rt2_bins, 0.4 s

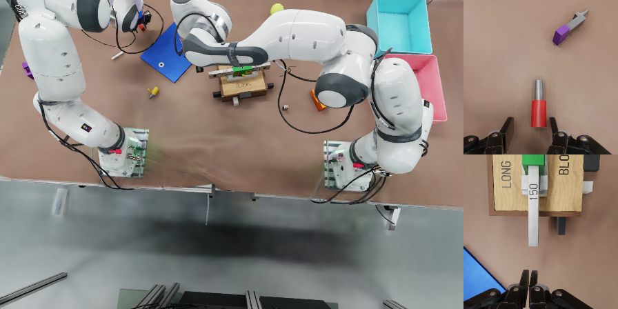R 304 170 171, 0 0 -100, -97 -23 0, 3. L 606 517 32, 29 24 -93, 63 -78 -1, 43. Camera -246 9 1035, 22 1 -98, 6 -100 0

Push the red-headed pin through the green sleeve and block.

0 128 128 128 128 128 128 246 129 128 128 128 128 128 124
